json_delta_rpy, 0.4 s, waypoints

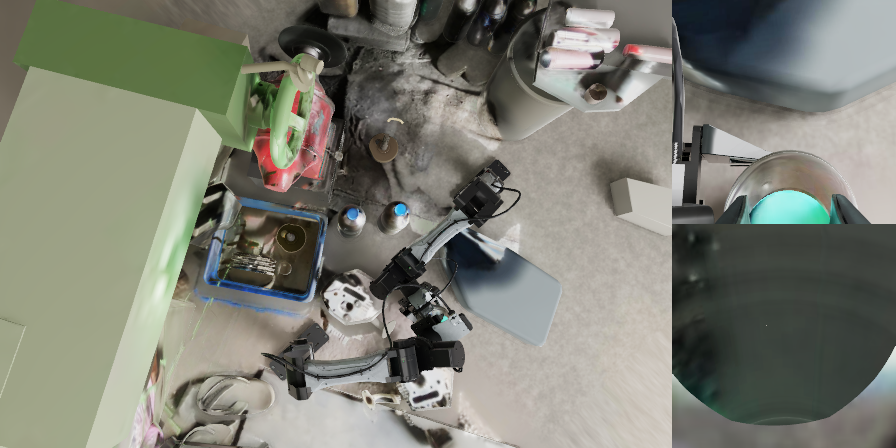R -174 33 146, -98 8 -20, 9 100 -1, 76. L -178 32 287, -5 -65 -76, -100 9 -1, 29. Camera 70 182 1502, 10 -9 -99, -66 -75 0

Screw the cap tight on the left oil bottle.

{"right": {"position": {"x": 2.1, "y": 2.3, "z": 0.6}, "rotation": {"roll": -0.3, "pitch": 0.0, "yaw": -0.4}, "grip": 0.36}, "left": {"position": {"x": -2.1, "y": 6.6, "z": -8.7}, "rotation": {"roll": 1.8, "pitch": -0.1, "yaw": -23.5}, "grip": 0.00}}
